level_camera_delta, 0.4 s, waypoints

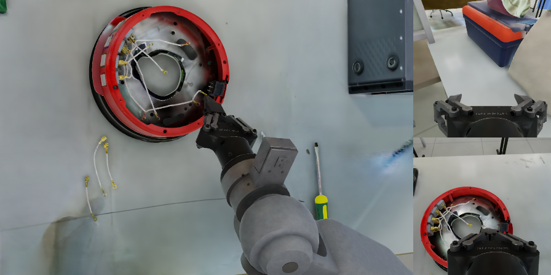R 368 780 39, 6 79 60, 100 0 -9, 0. L -385 743 -134, 41 59 69, 87 -2 -50, 102. Camera 896, 43 90 -3, 91 -43 0

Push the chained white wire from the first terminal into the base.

R506500503500500500500
